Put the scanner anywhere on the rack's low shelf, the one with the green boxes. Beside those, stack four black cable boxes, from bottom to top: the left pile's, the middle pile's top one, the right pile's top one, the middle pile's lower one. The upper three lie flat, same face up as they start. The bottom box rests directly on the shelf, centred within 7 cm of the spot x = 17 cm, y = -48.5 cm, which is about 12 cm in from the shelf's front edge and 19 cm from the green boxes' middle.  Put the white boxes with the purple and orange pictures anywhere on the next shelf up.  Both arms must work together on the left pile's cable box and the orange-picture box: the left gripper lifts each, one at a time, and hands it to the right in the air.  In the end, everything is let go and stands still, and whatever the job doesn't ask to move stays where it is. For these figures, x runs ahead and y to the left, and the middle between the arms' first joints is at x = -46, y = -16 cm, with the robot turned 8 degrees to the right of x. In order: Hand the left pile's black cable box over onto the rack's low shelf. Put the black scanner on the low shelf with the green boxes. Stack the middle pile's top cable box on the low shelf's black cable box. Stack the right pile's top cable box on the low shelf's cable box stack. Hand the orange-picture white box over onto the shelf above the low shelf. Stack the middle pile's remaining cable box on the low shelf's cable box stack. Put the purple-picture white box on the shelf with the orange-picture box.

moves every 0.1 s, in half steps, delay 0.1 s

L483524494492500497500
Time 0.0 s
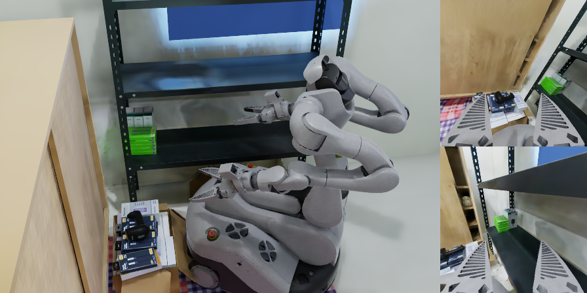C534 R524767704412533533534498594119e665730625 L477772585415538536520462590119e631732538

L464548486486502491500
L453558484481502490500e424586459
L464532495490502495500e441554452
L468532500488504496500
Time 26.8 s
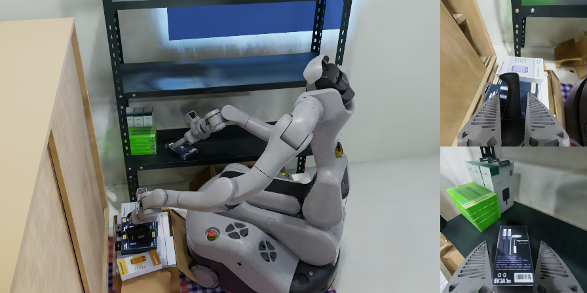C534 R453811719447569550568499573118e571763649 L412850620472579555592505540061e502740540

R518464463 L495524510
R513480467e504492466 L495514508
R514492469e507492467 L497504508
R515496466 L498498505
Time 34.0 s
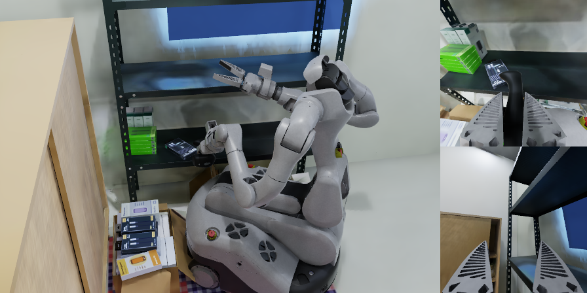C534 R499697678407465513516496599118e658753668 L481804690473569567594504534048e522761558

R501496502 L544504562e505502552
L523500538e495496530
L523498543500502500490
R502496499 L528502556
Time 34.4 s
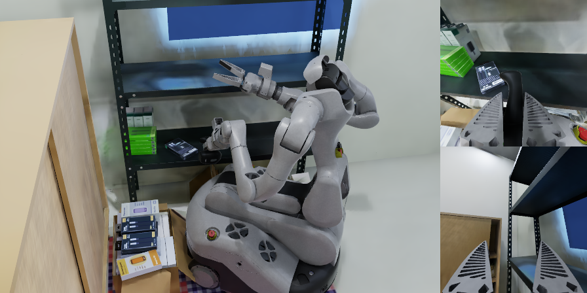C534 R499697678407465514516496599118e658753668 L488805699474570567594504533048e524761566

R502496499 L540502568
L519498544
L520498546500502500490
L522502556
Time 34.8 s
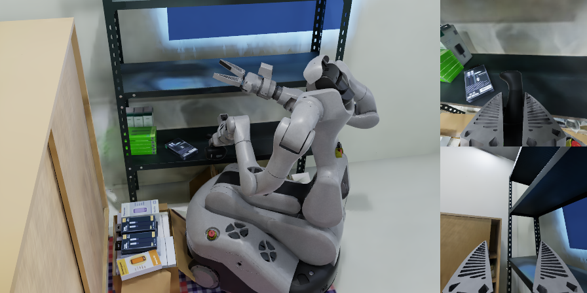C534 R500697678407465514516496599118e658753668 L494807709475570567595503532048e526761575

L532502571
L518498547
L520498546498500501490
L522504556
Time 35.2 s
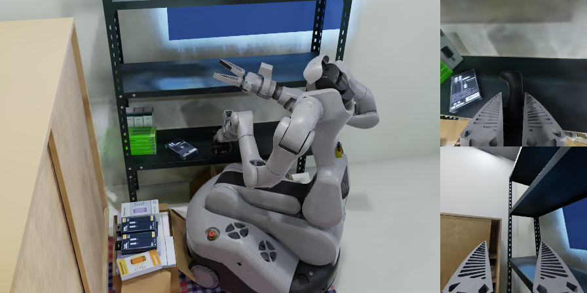C534 R500697678407465514516496599118e658753668 L499808719475571566595504532048e528759584

L535502572
L519498548e493478537
L516502541500502500490e488476530
L512510541
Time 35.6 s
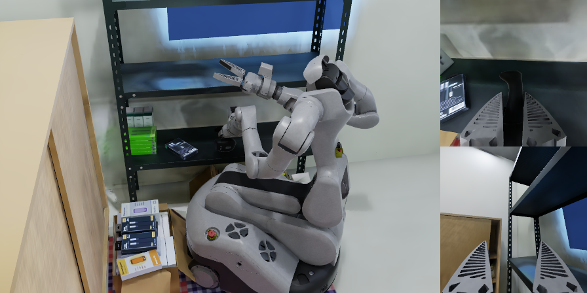C534 R500697678407465514516496599118e658753668 L505810729475572565595504531048e529755593

L519510544
L517506538
L506502521
L499506509e483486507
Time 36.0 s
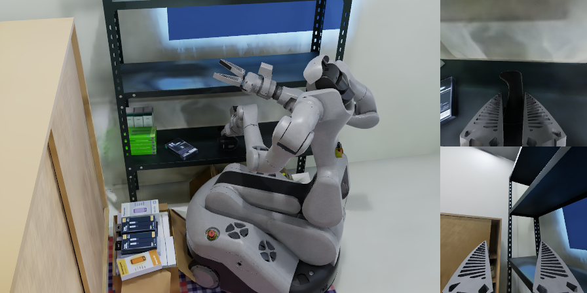C534 R500697678407465514516496599118e658753668 L509812735476572565595503531048e529752597

L495514504e478488500
L487518501
L490516502
L498514501
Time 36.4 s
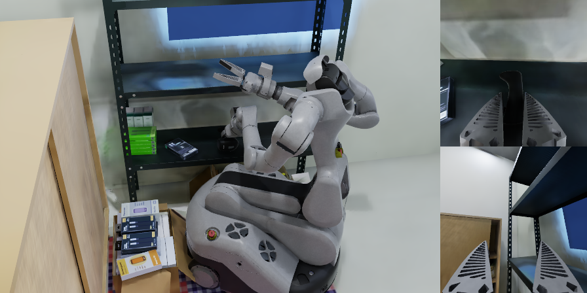C534 R500697678407465514516496599118e658753668 L508815735475572565595504531048e527751597

L500510500
L501510502e486490501
L501512502e484488502
L487510501
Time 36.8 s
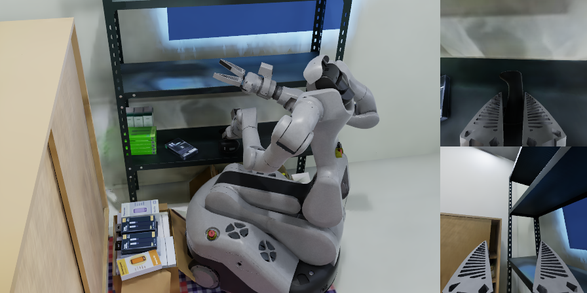C534 R500697678407465514516496599118e658753668 L509817736476572566595504531048e526751597

L489506500
hold
hold
hold
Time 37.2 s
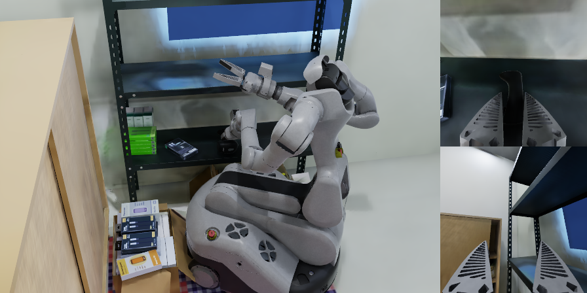C534 R500697678407465514516496599118e658753668 L508817736475571566595504531048e525750597

L500502500500500500518
L500502500500500500518
L500502500500500500517
L500500500499500498505
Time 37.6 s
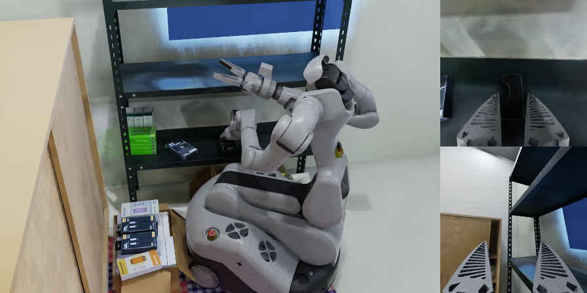C534 R500697678407465514516496599118e658753668 L508817736475571566595504531064e525750597

L502500499
hold
hold
L503476497505500502500
L505452492510502503500
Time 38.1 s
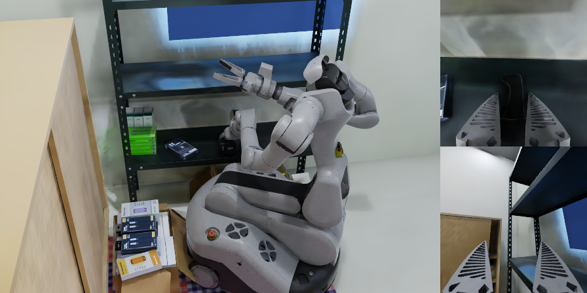C534 R500697678407465514516496599118e658753668 L508815736475570567595504531065e525751596

L502444484512500504500
L498446479512498504500
L483466462509494501500
L465484443506490500500e498528441
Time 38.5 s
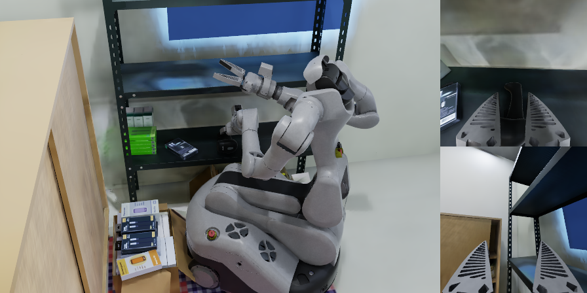C534 R500697678407465514516496599118e658753668 L507804732473564572595503532065e525755588

L468498446504490500500
L466502447504488499507
L462502442504486499507
L458502437504486499500
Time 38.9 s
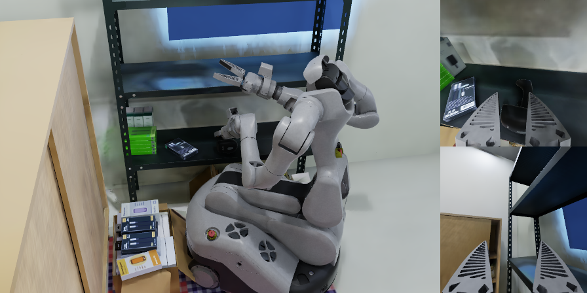C534 R500697678407465514516496599118e658753668 L499803721467561572591502541071e526760579

L477506457502492499500
L474506456502492499500
L464502447504488499500
L456502436504484499500
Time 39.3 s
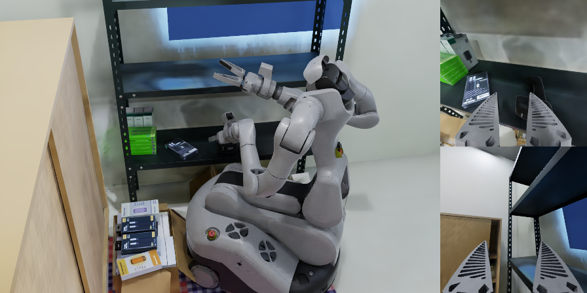C534 R500697678407465514516496599118e658753668 L492803711462560570588500547071e528763570

L478504459502490499500
L477504462501490497507e503504469
L463502450503486497507e506506461
L450502438504484499505
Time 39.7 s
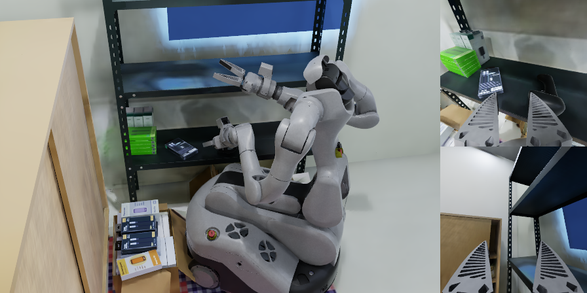C534 R500697678407465514516496599118e658753668 L485803702457560568584498555077e530765563

L474504461502490499500
L474506461500488500500
L462504453501484497500
L454506443501482497500
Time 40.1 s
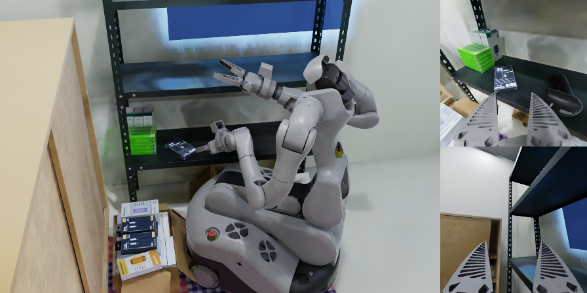C534 R500697678407465514516496599118e658753668 L478804692451559564578497563078e532766558

L475504465501490497500
L475506465499488498500
L462506453499482498500
L455508445499480496500
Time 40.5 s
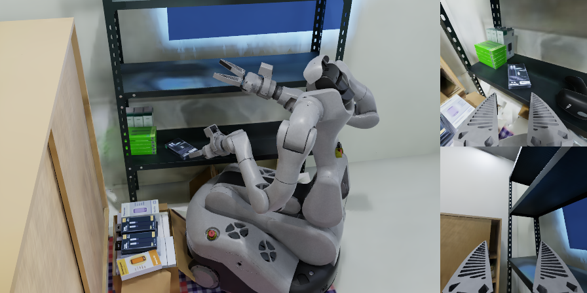C534 R500697678407465514516496599118e658753668 L470805683445560558571497570078e535767555

L476506466499488496500
L476508466499488496500
L464510456499484496500
L453512445499480496500
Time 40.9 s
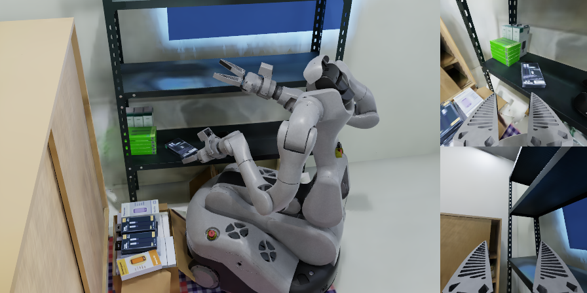C534 R500697678407465514516496599118e658753668 L462806675440562551563496578078e538768554

L474510467499486496500
L475514465499486496500
L465516454496482495500
L454518443496478495500
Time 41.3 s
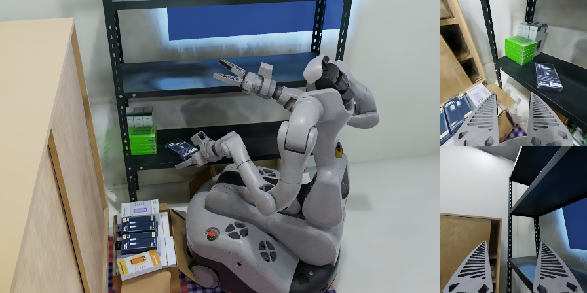C534 R500697678407465514516496599118e658753668 L454807665436563543553496585078e540769554

L478510470499488496500
L481514467499488496500
L470518450498482494500
L466520440498480494500
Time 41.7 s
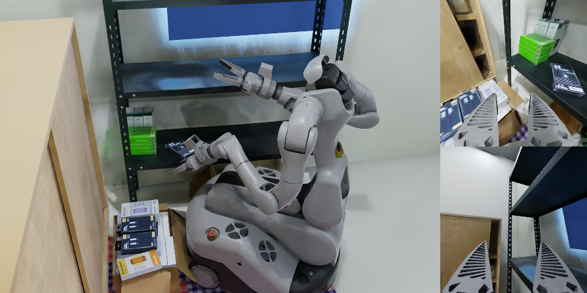C534 R500697678407465514516496599118e658753668 L447810657433566535542496590078e542769555

L473524442498482494500
L475526437498480494500e534508515
L479524440498482494500e535508518
L491530443498484494506
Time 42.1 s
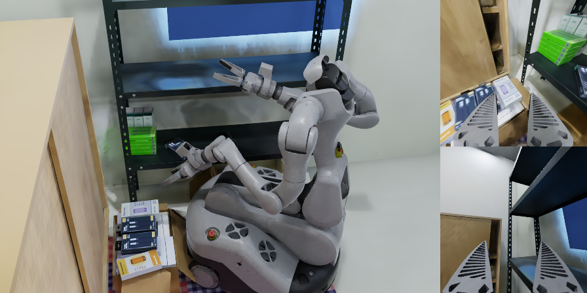C534 R500697678407465514516496599118e658753668 L441813644431568525530496595078e546770556

L490532435498484494506
L486530432498482494500
L491530433498482494505e529504504
L497532432498484494505e536506503
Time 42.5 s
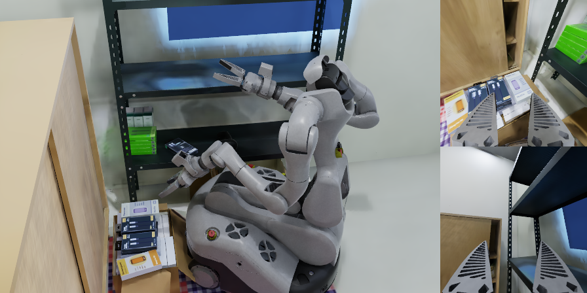C534 R500697678407465514516496599118e658753668 L438819631431571516518496598084e551771556

L502534433498486494500
L504532434500486496505
L505532431500486496500
L505532431499486496500
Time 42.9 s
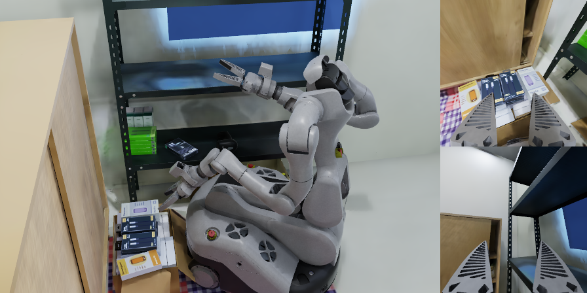C534 R500697678407465514516496599118e658753668 L439826617433573508508496600090e557772555

L505520457499492498500
L504520455501492497500e522502502
L503526441500488496500e524502501
L508532432498486494500
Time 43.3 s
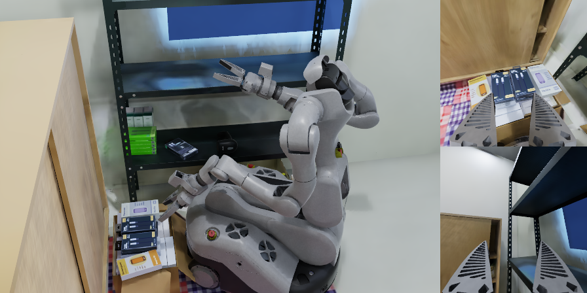C534 R500697678407465514516496599118e658753668 L439830606434575504501496600090e561772553

L506522459499492496500
L504524455499490496508
L505528442500488496508
L507534431500486496505
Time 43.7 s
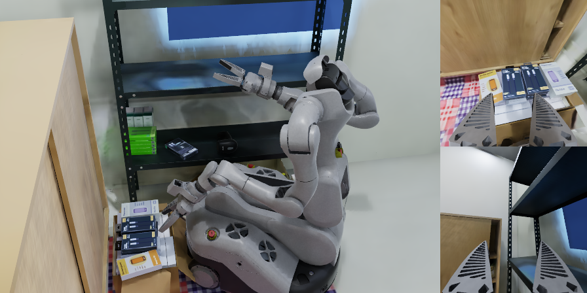C534 R500697678407465514516496599118e658753668 L439835596436577498493497600097e563772552

L506524459500492496500
L504526466499492496500
L502530461499492496500
L500530455499492498500
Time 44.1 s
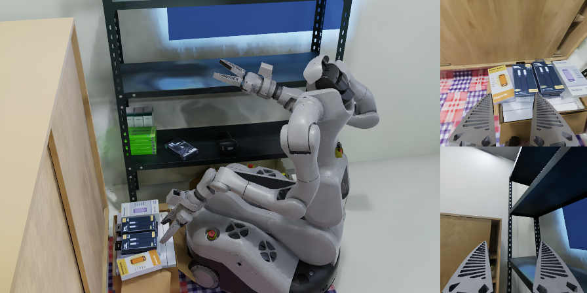C534 R500697678407465514516496599118e658753668 L440840587438578494487497599097e565772551

L501524465501494497500
L498524479
L497524493
L494520496
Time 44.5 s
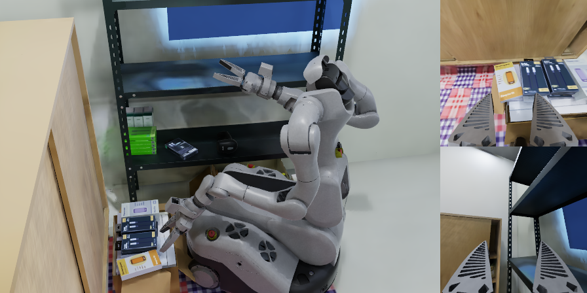C534 R500697678407465514516496599118e658753668 L440845582439579493484497599097e565772549

L492516495
L492512495
L493510494
L493510494
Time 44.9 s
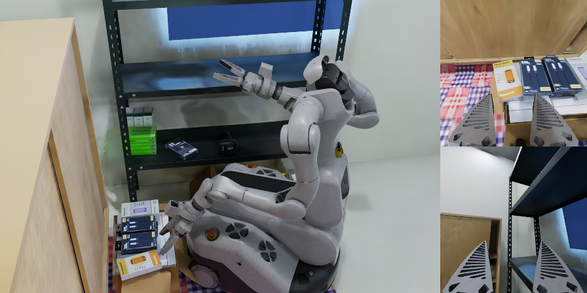C534 R500697678407465514516496599118e658753668 L439848582439579493484497599097e564772549

L493512494
L493510494
L494504496
L497500497
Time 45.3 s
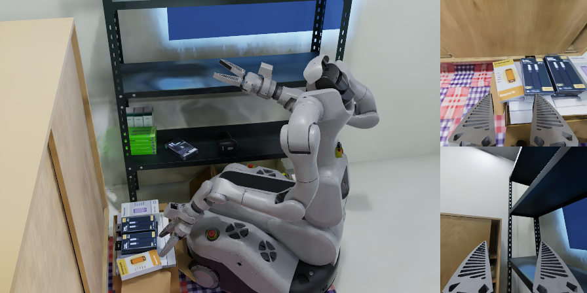C534 R500697678407465514516496599118e658753668 L439850582439579493484497599097e563772548

L497498497
L497498497
L497498497
L497498497
L497498497
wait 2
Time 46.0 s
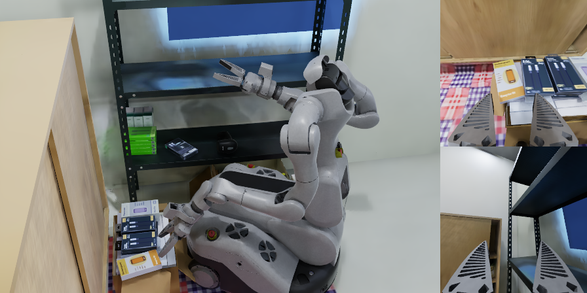C534 R500697678407465514516496599118e658753668 L438850581439579492484497599097e563772549

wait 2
L500520504499496496500
L501540508497496493500
L502542510500498494500
L501536502
L494526496
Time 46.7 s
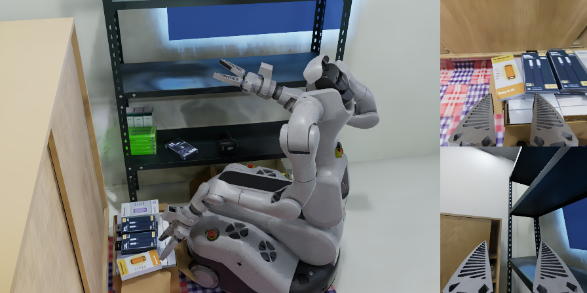C534 R500697678407465514516496599118e658753668 L438857582442581491482498598097e560772550

L490518491
L486506486
L486502480
L488500479
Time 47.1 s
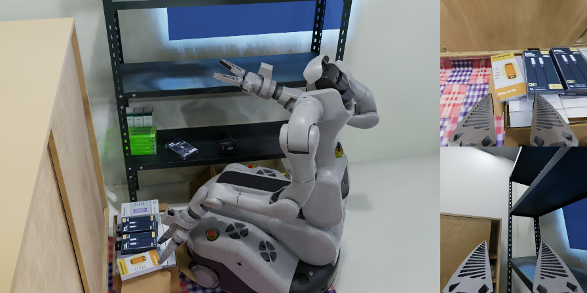C534 R500697678407465514516496599118e658753668 L436859580442581491482498598097e558772549

L490502480
L491502482
L491504482
L503488492
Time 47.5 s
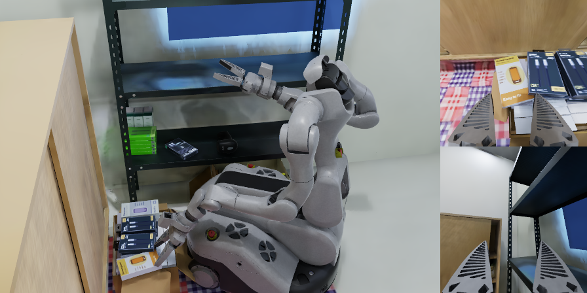C534 R500697678407465514516496599118e658753668 L433859576441581491482499598097e557772548

L516470502
L508464520
L495470532
L478480554
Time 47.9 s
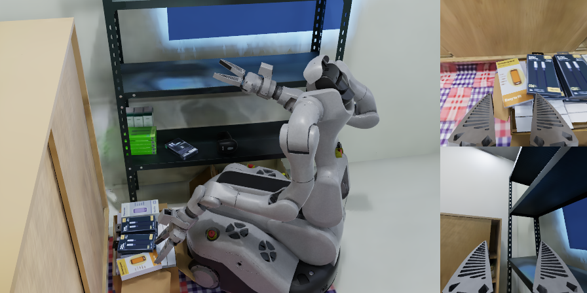C534 R500697678407465514516496599118e658753668 L434854578442581490482500598097e556772550

L471488563
L472496556
L481496529
L485496523
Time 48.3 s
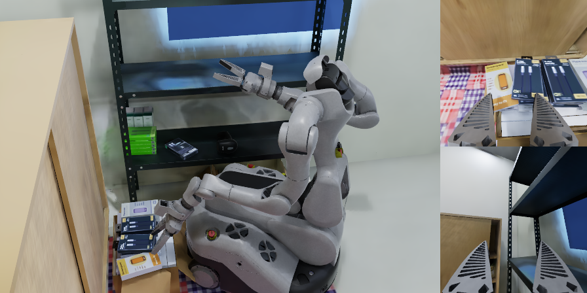C534 R500697678407465514516496599118e658753668 L429852588442581491483498598097e551771555

L487498522
L487498527
L489498521
L489498517
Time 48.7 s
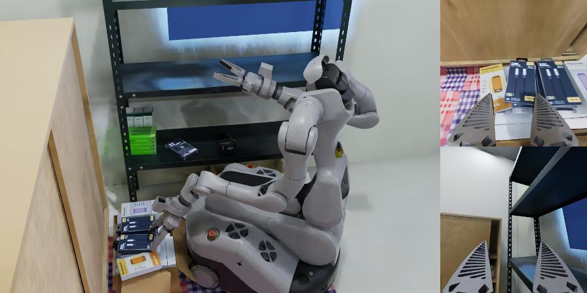C534 R500697678407465514516496599118e658753668 L427852593442581491483498598097e548771558

L492498514
L494498511
L495498510
L495498510
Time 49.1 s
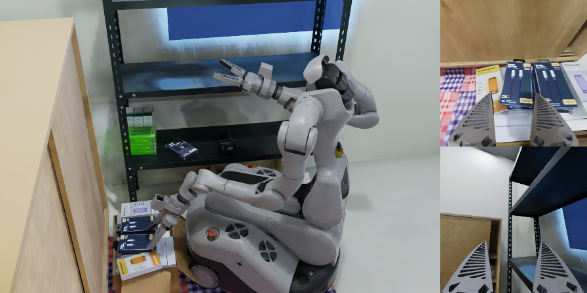C534 R500697678407465514516496599118e658753668 L425852595442581491483498598097e546770560

L495500510
L496500506
hold
hold
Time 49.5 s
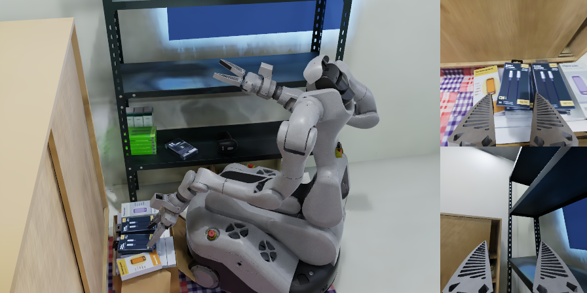C534 R500697678407465514516496599118e658753668 L424852596442581491483498598097e545770560

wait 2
L500510500499510503500
L498520501500522504500
L501526491499516503500
L500524485498506501500
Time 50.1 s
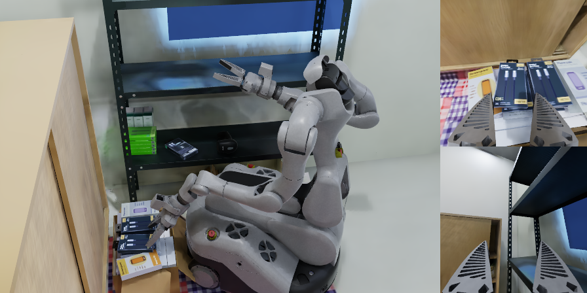C534 R500697678407465514516496599118e658753668 L424854597440580496492498600097e545770557

L503522497
L503520497
L502518499
L502514499
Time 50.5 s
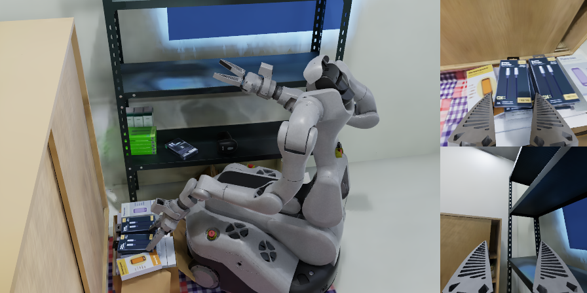C534 R500697678407465514516496599118e658753668 L424858596440580497492498600097e544770555

L500512500
L500512500
L500510500
L498506501
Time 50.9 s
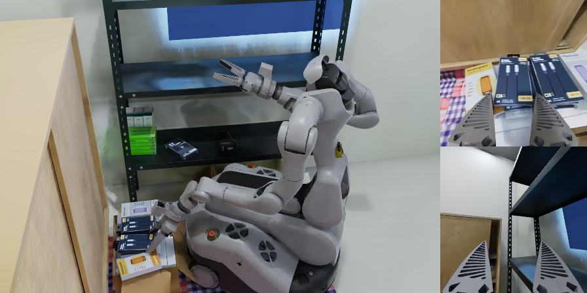C534 R500697678407465514516496599118e658753668 L425860596440580497492498600097e544770555

hold
hold
hold
hold
L500498500500500500464
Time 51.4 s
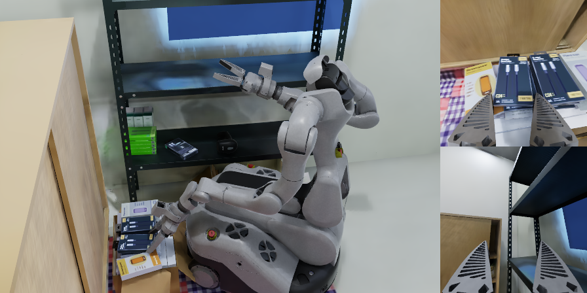C534 R500697678407465514516496599118e658753668 L424861596440580497492498600097e544770555

L500500500500500500464
L500500500500500500473
L500500500500500500474
L500500500500500500474
L500474500
L500448500
